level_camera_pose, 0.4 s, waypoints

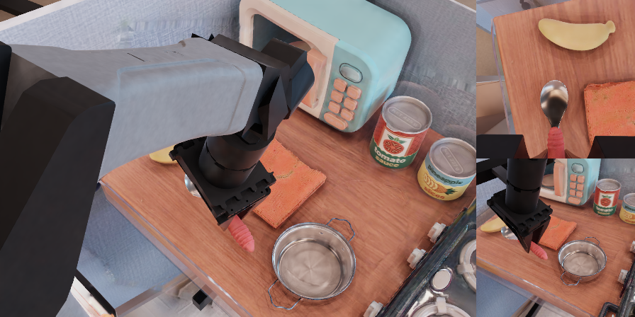R -9 550 299, -21 95 21, 81 5 58, 18. Camera 593, 0 81 58, 100 0 0
R498637325479595521581505558018

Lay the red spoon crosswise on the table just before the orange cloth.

R497643326474594520568503573010
